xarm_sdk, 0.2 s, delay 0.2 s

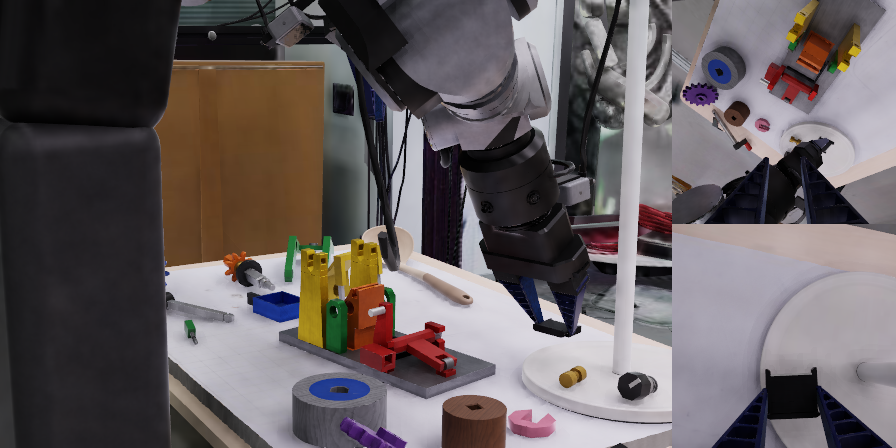R 446 -114 56, 51 13 -85, 28 -96 2, 39. L 298 35 282, -9 -33 -94, 75 59 -28, 26. Camera -261 -909 385, 47 86 -21, 88 -48 0
right.set_servo_cartesian([445.8, -114.4, 56.0, 179.0, -31.5, 16.7])
right.set_gripper_position(325)
left.set_servo_cartesian([297.8, 35.4, 282.4, -163.5, 11.1, 131.5])
left.set_gripper_position(218)

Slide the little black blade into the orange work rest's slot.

right.set_servo_cartesian([434.5, -108.3, 76.6, 180.6, -37.8, 21.3])
right.set_gripper_position(0)
left.set_servo_cartesian([295.7, 21.1, 264.5, -163.4, 11.0, 131.5])
left.set_gripper_position(216)
